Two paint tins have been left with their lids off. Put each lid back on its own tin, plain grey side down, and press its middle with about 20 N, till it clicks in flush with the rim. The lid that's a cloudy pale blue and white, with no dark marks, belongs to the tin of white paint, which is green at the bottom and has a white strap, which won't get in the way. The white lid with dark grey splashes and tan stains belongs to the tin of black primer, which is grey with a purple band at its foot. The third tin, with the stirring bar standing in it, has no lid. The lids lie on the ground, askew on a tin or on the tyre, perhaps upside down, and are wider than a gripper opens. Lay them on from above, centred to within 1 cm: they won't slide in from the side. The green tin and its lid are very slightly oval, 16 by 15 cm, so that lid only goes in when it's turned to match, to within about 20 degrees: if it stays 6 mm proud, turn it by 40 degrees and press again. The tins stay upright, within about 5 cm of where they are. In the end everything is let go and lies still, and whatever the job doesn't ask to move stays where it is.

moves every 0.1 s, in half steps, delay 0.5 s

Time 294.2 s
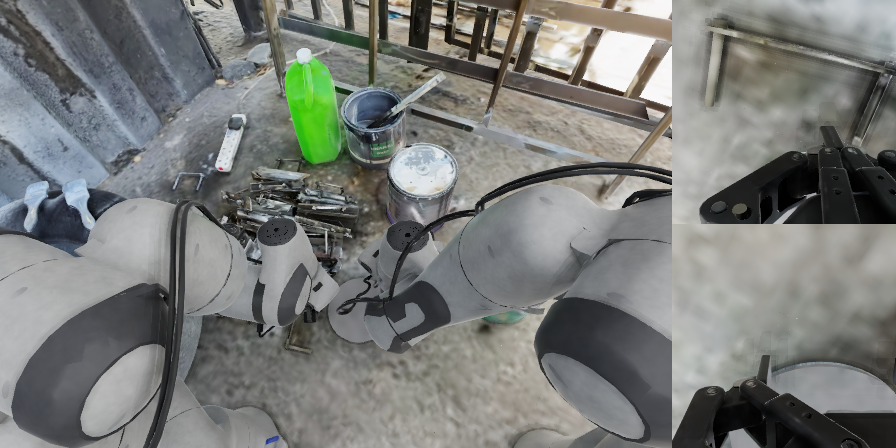C558 R504731328494600499502499400088e551574276 L458727326504600493499507600000e430567273

R496500504 L504500504
R496502501 L503500503
L504500504
L504500504
R497506500 L506506506
R497514500 L510516507
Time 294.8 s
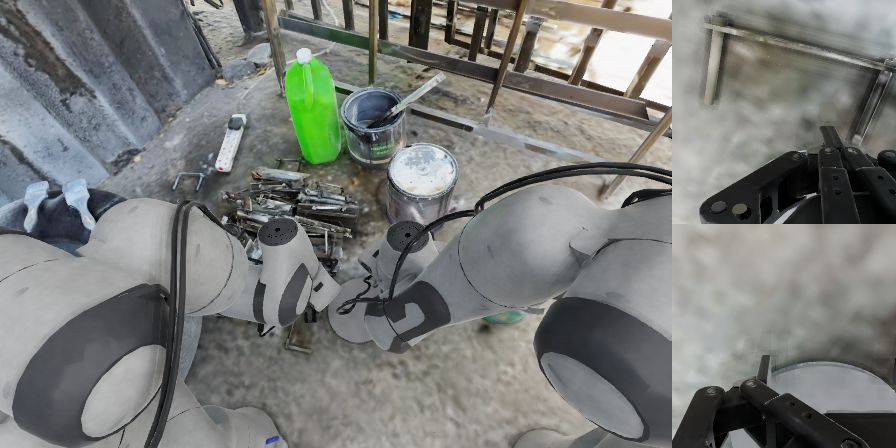C558 R504731328493600499502499400088e550574276 L459727326504600493499507600000e431567273

R497518500 L510520507
R496520499 L509522506
R496520499 L507522504
R494518500 L506518506
R487516502 L506516506
R479516502 L506512506
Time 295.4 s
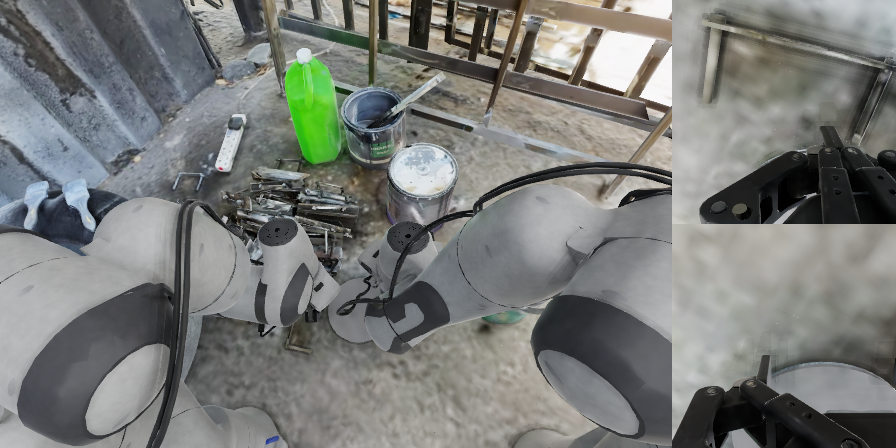C558 R504731329493600500502500400088e550575276 L459728327505600493499507600000e431567273

R472514503 L506512506
R466514503 L504510504
R470516502 L504510504
R469520500 L504508504
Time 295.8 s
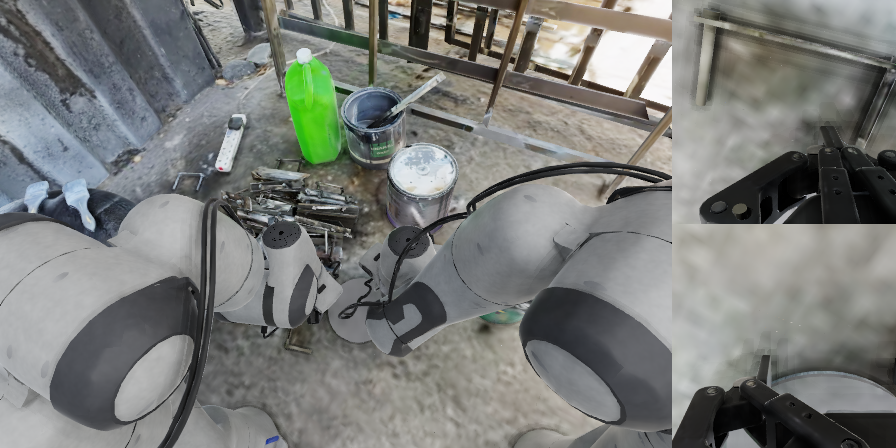C558 R505734328493600500502500400088e549576278 L460731327505600493499507600000e435569276

R470518499 L504506504
R473512499 L504504504
R476512499 L503504503
R480510497500506500500 L503504503
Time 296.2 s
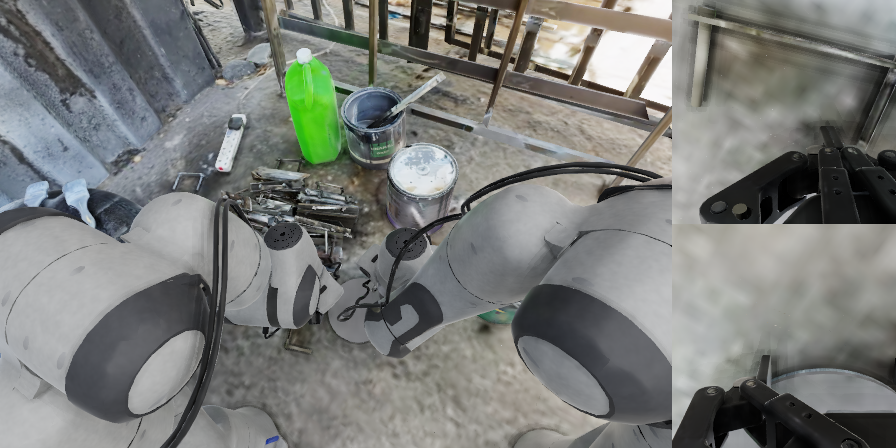C558 R503735328493600500504501400088e548577279 L460732327505600493499507600000e437569277

R480510497499506499500 L503504503
R480510497 L503506503
R500500500500500500500 L500500500
hold
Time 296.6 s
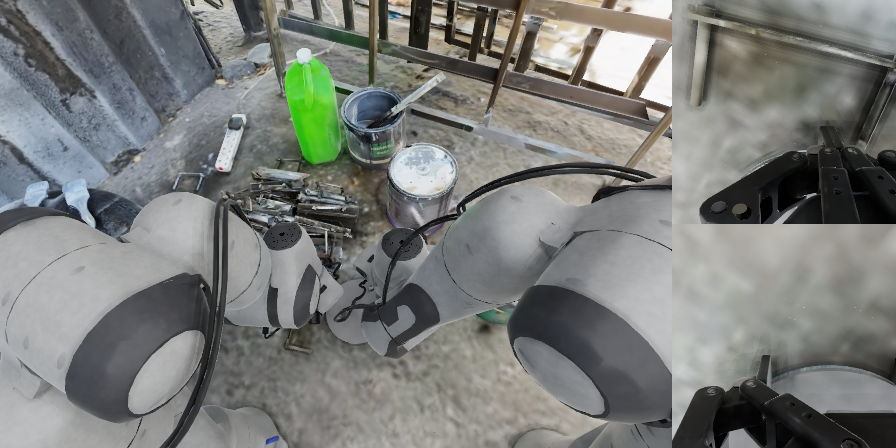C558 R501735329492600501505501400088e547577280 L460732327505600493499507600000e437569277

R500498500
R501496499
R501494499
R501492499
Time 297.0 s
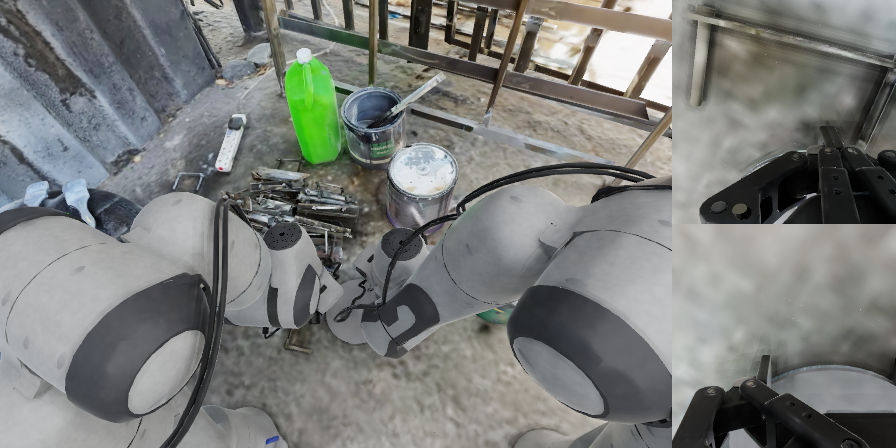C558 R501735329492600501504501400088e547577280 L460732327505600493499507600000e437569277

R503490497
R503490497
R503490497
R503490497
R503490497
R503490497
R503490497
R503490497
R503490497
R503490497
R491494497501502501500 L509502503
R480498497500506503500 L520502506500502500500
R467496499501504504500 L530500507501502499500
R455494500503504506500 L541498510501504499500
R442492502504504507500 L551494511501504496500
R429488501504502510500 L560492514503504494500
R428486502504502510500 L562488514503504494500
R425484502504502510500 L562486514504506496500
R426476501504502510500 L562478511503506497500
R428468499504502510500 L561470509503506497500
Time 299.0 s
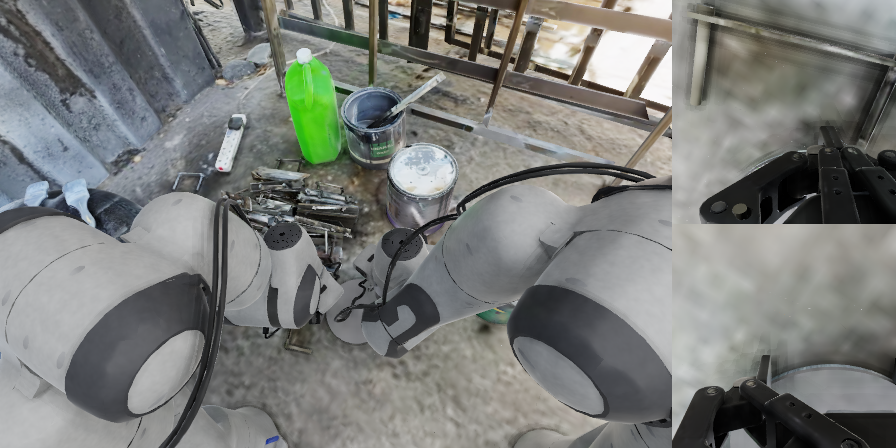C558 R501735329492600501504501400088e547577280 L460732327505600493499507600000e437569277

R431458496504502510500 L561458507504504496500
R432446495504502510500 L559448505504502496500
R433434493504502510500 L558436501504502496500
R433426491504502510500 L555426498503502494500
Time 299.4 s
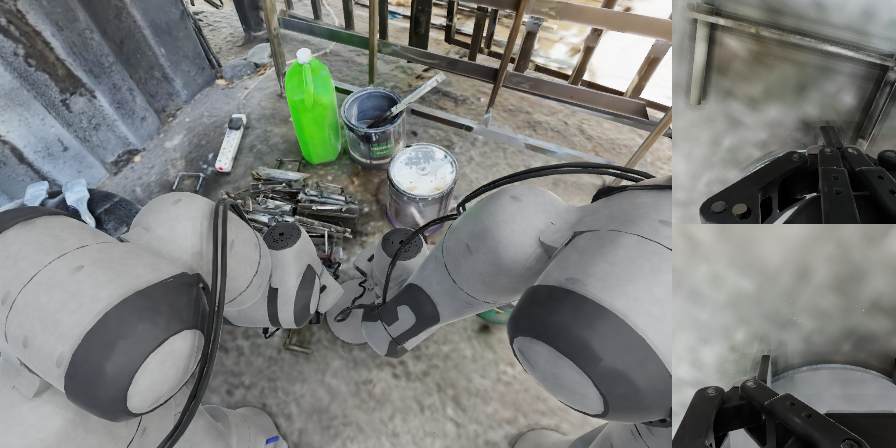C558 R501735329492600501504501400088e547577280 L460732327506600493499507600000e436569277

R432432489504502510500 L552432495503500494500
R429442489504500510500 L552440495504500493500
R429454489503500508500 L549452495504500493500
R429462489503502508500 L549460495503502494500
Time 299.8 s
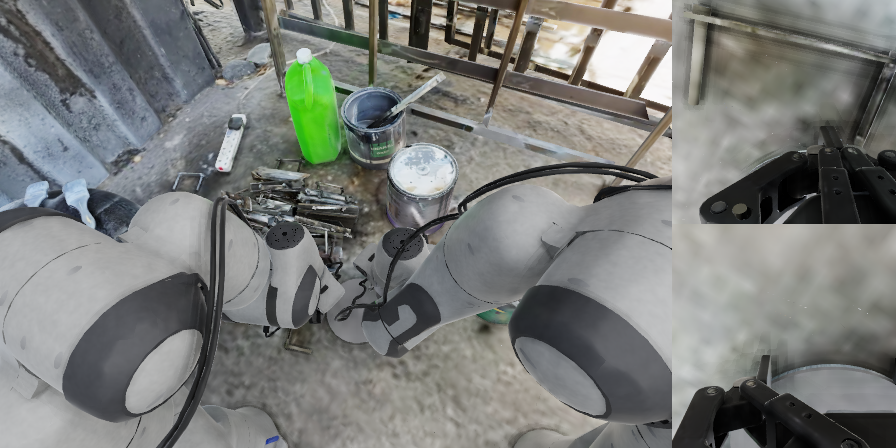C558 R501735329492600501504502400088e548577279 L461731327504600494501506600000e436569277

R429466489503502508500 L551462497503502494500
R429468489503502508500 L551464497
R429468489503502508500 L552464498
R429468489503502508500 L552464498
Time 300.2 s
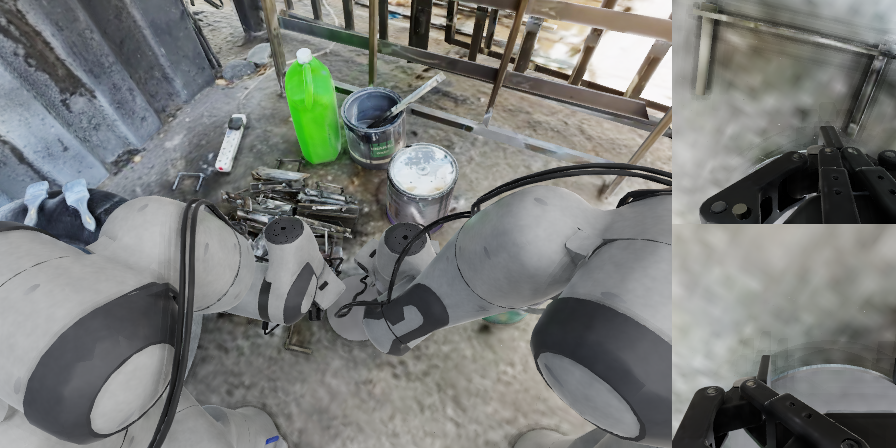C558 R502730329492600502503502400088e550575276 L461727328504600494501506600000e432568273

R429460498503502508500 L551458508
R429454506503502508500 L552452518
R434438513503504508500 L554436525504504496500
R435426517503504508500 L555424532504504496500
R439410522503504508500 L558408535503504494500
R445398522503504508500 L561396535503504494500
R451382519501506510500 L567382532503504494500
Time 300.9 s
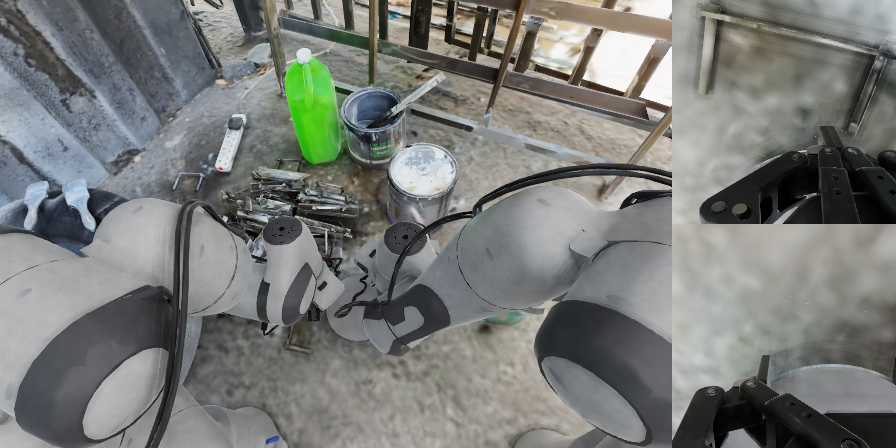C558 R502730329492600502504502400088e551574275 L461727327505600494501506600000e431567272

R456372516501506510500 L571372528503504494500
R460364512501506510500 L577364522503504494500
R463360509501506510500 L582362516504504496500
R465358507501506510500 L585360511504506496500
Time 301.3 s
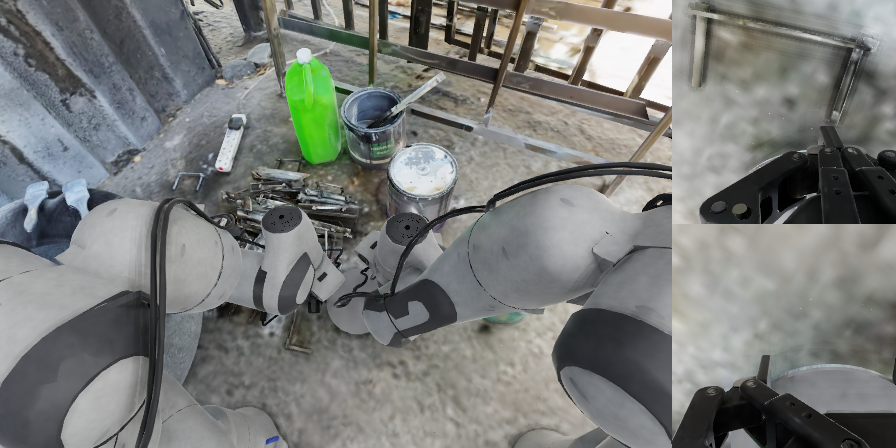C558 R503724332492600502502503400088e553572272 L462721331505600494502506600000e428566269

R465358507500506511500 L588362508504506496500
R468362504500506511500 L592366506503506494500
R472364503502506513500 L598370506503506494500
R480378497502506513500 L609384506501506496500
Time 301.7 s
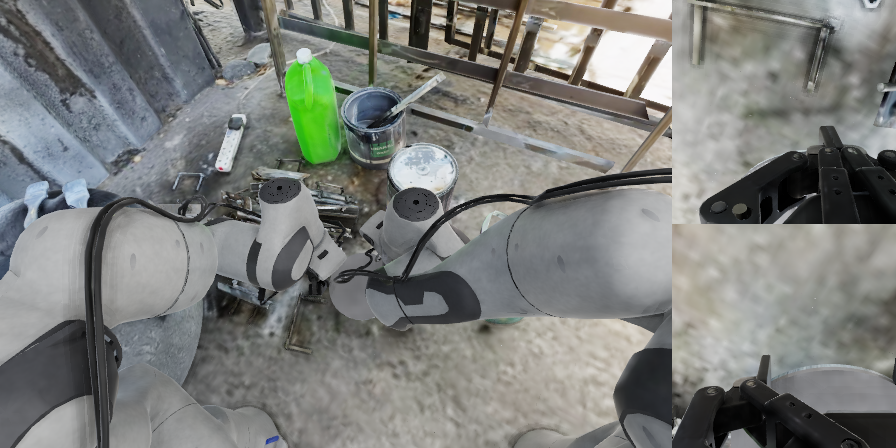C558 R506711336492600503498503400088e560568263 L465708336507600493505507600000e422565262

R490388493502506513500 L619398505501506496500
R504406487502506513500 L633418502501504496500
R515422484500504511500 L646430497501504496500
R531442480500504511500 L663450492
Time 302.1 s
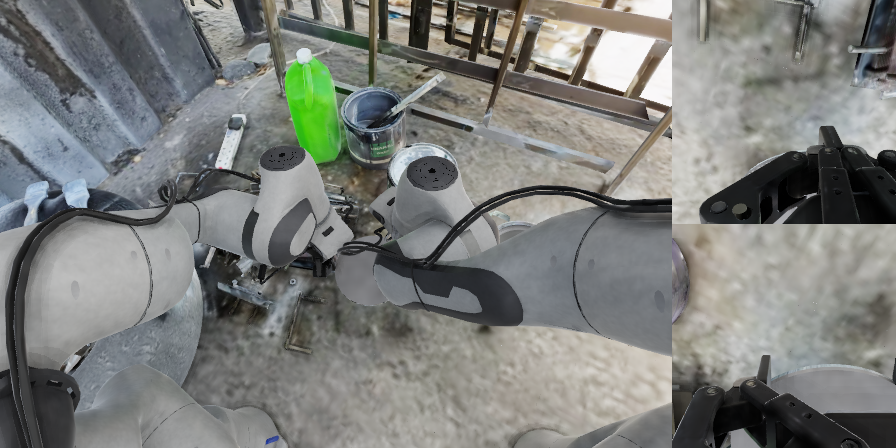C558 R512695338492600503495502400088e567565251 L471693339508599493508506599000e418565255

R542456477500504511500 L674466489497504494500
R549468476501502510500 L684478484496502493500
R552476476501502507500 L688486483494502494500
R552478476501502507500 L688488480494502494500
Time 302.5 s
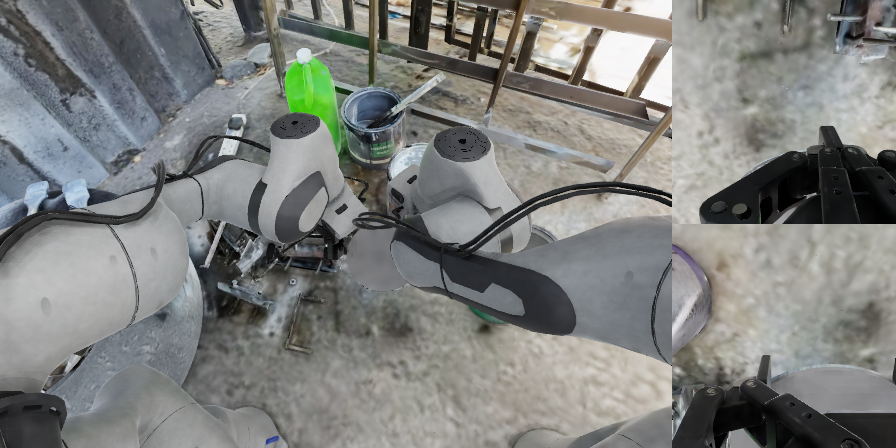C558 R520683339492600503491503400088e573565241 L479680342508600494512505599000e418565253

R551478477503502508500 L688486480496502493500
R549478478501500510500 L688484480496502493500
R549478478501500510500 L689484479494500492500
R549480481501500510500 L689484479494500492500
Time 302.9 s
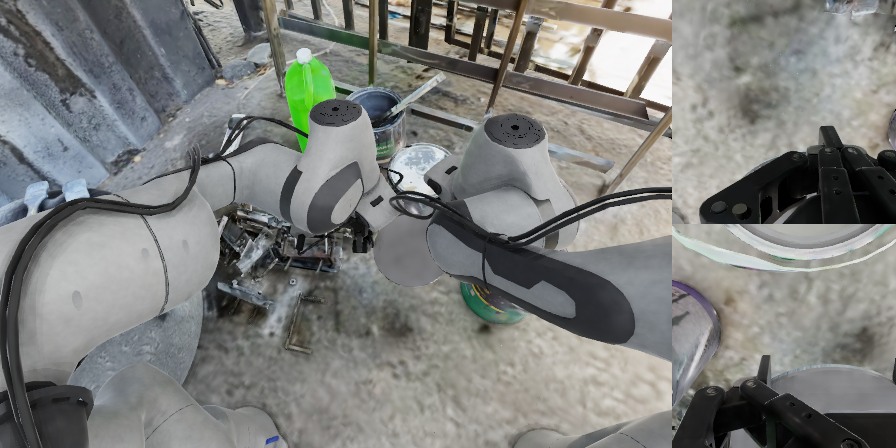C558 R532680338491600503488502401088e578565234 L492677343507600495515504599000e422565256

R548480483501500510500 L689484479496500490500
R548482485501500510500 L689484479496502490500
R547484487501502510500 L691484477497502492500
R547486490501502510500 L691484477496502493500
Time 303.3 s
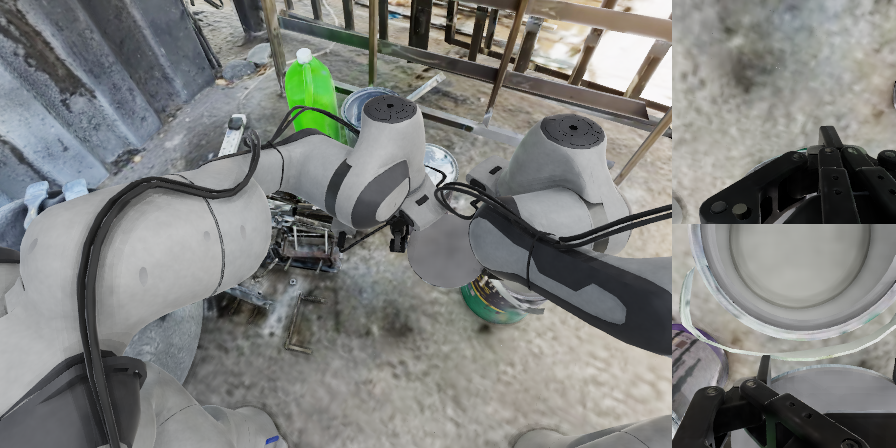C558 R551680336491600503484501401088e581567227 L511677343507600495518504598000e431566264

R548490494501502510500 L689486476497502494500e598546549
R545496497501502510500 L688488475497502494500e599550545
R544502498501502510500 L686490473499502493500
R531512500500502508500 L675498473499502493500
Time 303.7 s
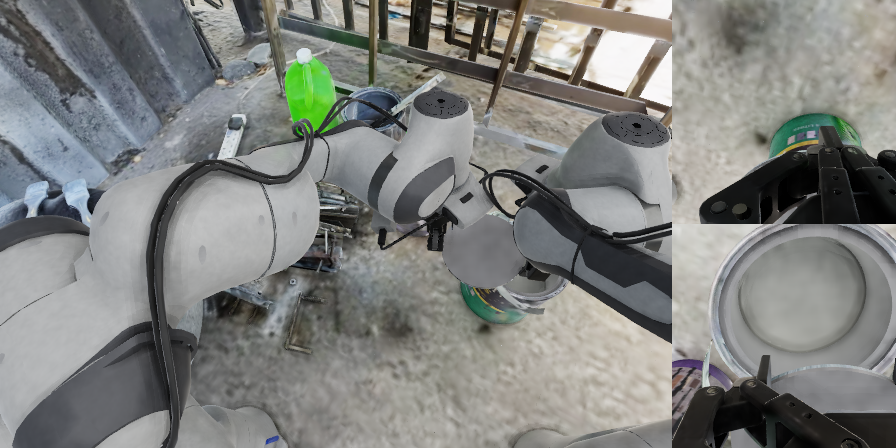C558 R568680335491600503482501402088e582568223 L528677342508599494520505598000e439569271

R520520503500502508500 L664506476499500493500
R501526507500500508500 L646512478500500494500
R489528511500498508500 L633514479501498493500
R476522513501498510500 L619510479501498493500
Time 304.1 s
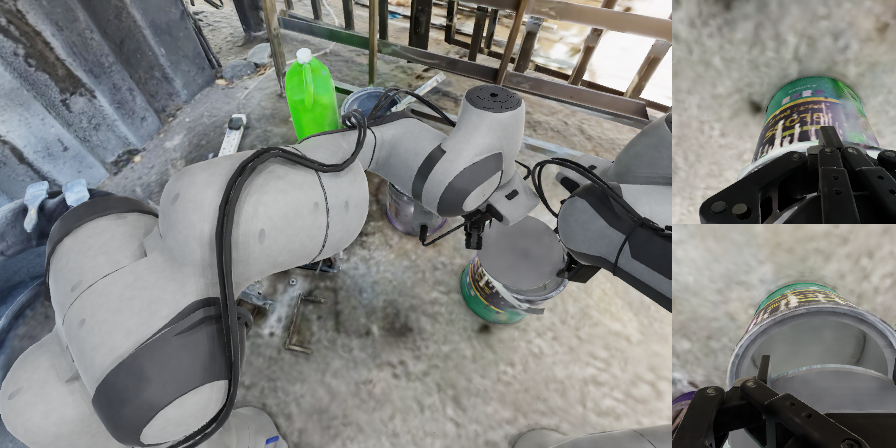C558 R584680334491600503480501402088e582569221 L544678342508599492523506597000e448573278

R465516513501498510500 L607504479503498491500
R455506514503498508500 L596494479503498491500
R446500515503496508500 L586486478503496491500
R441496515503496508500 L582480477503496491500
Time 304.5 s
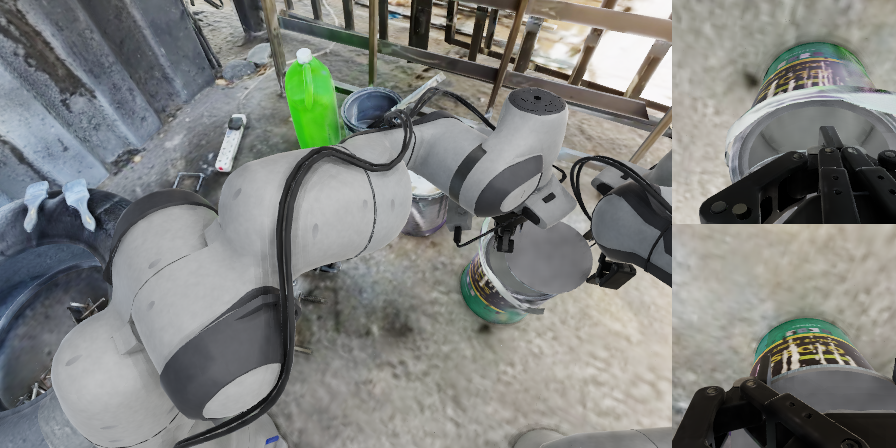C558 R597683332491600503478501403088e583569222 L557681341508599490525507597000e457578283

R436496513501496510500 L579478477503496491500
R436496513501496510500 L578478475504496490500
R436496513501496510500 L578478475504496490500
R435496512501496510500 L578478475504496490500
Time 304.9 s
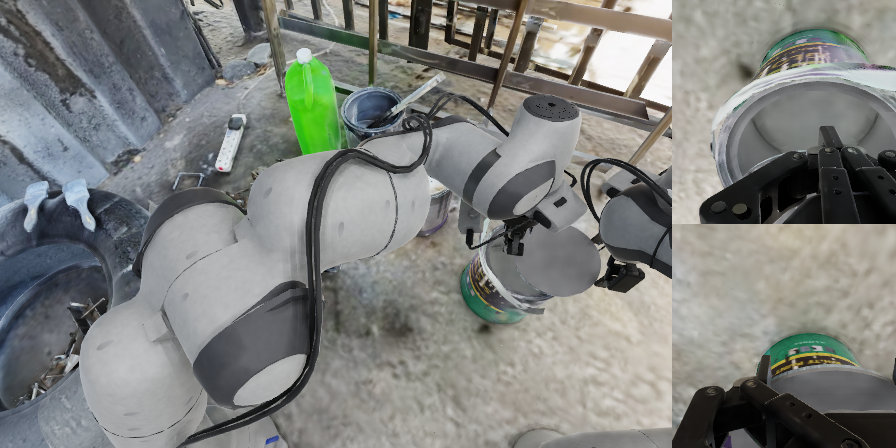C558 R601687331491600503477500403088e583568225 L561684341507599490526508596000e461582285

R435496512501496510500 L578478475504496490500
R429502512501496510500 L566482470504496490500
R421506512501496510500 L555484467504496490500
R425510510500496508500 L549488467504496493500
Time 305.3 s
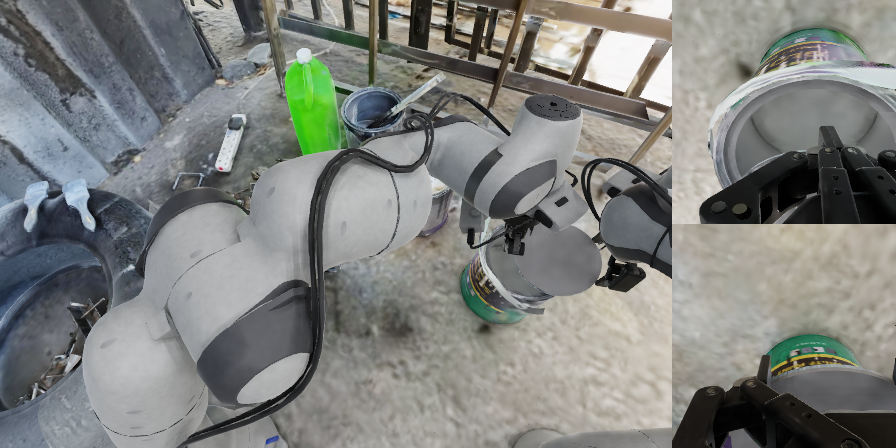C558 R602687332491600503477501403088e583568225 L562685341507599490526508596000e461582285

R431514510501496507500 L544494470504496493500
R442512508501498507500 L532494476504496496500
R455508506 L522496483506496497500
R466502503501500504500 L511494489506496500500
R477500503 L500496494504496501500
R489498500501500501500 L487494499506496503500
R501496499 L473492502504496504500
R514464494499504504460 L465460505504496504500
